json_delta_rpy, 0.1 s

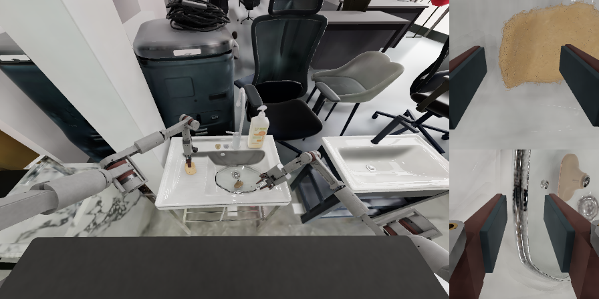R 496 -209 -29, 4 43 -90, 76 57 31, 28. L 649 213 -23, -13 7 -99, -98 -13 12, 55. Base. Head 0 52. Camera 115 -1 778, 62 -1 -78, 0 -100 0

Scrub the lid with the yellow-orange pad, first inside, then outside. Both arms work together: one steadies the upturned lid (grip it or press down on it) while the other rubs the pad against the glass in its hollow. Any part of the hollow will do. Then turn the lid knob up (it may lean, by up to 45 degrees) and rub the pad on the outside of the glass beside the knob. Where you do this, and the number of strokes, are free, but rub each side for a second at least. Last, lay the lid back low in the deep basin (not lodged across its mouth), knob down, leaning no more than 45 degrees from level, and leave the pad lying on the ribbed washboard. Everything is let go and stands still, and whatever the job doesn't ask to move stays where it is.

{"right": {"position": {"x": -0.2, "y": 2.0, "z": -4.4}, "grip": 0.29}, "left": {"position": {"x": -0.5, "y": 0.8, "z": -4.1}, "grip": 0.70}}
